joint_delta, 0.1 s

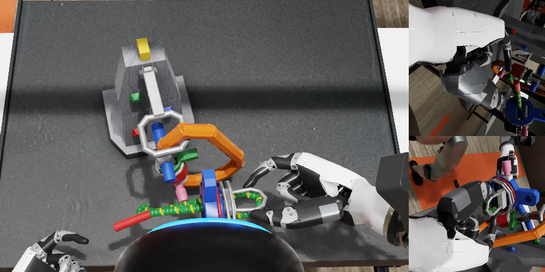R joints -19 -92 49 -23 66 -14 15, 222 -64 203, -18 97 -13, 93 12 -36, 35, tips 5 75 183, -5 128 180, -14 82 116, -32 84 115, -51 89 116. L joints 17 44 -34 26 -85 -47 -59, 168 146 139, 28 -80 54, -94 -11 32, 38, tips -3 -70 185, -12 -127 180, -21 -81 116, -38 -83 114, -56 -87 113. Camera 2 17 861, 42 -3 -91, -1 -100 3

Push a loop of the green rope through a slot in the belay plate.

R548508515472443455430475t500500500i500500500m500500500 L491528517523495500485508t500500500i500500500
